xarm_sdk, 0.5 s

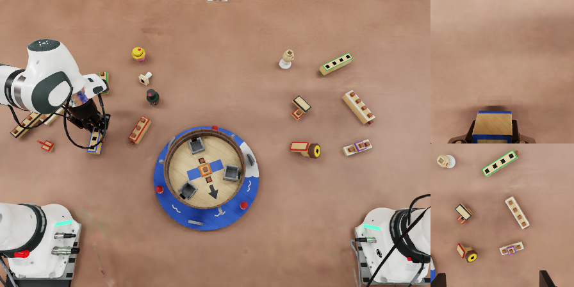R 495 -499 492, -15 10 -98, -2 -99 -10, 88. L 320 420 26, -26 1 -97, -5 -100 0, 32. Camera 0 1 849, 32 1 -95, 1 -100 0
right.set_servo_cartesian([494.9, -499.3, 491.7, -174.3, 8.8, -0.2])
right.set_gripper_position(842)
left.set_servo_cartesian([319.5, 420.5, 25.6, 179.9, 14.9, -2.6])
left.set_gripper_position(308)

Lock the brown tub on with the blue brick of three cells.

right.set_servo_cartesian([466.9, -360.0, 458.0, -146.8, 6.2, 2.9])
right.set_gripper_position(641)
left.set_servo_cartesian([320.6, 418.0, 59.6, 179.6, 14.9, -2.8])
left.set_gripper_position(4)
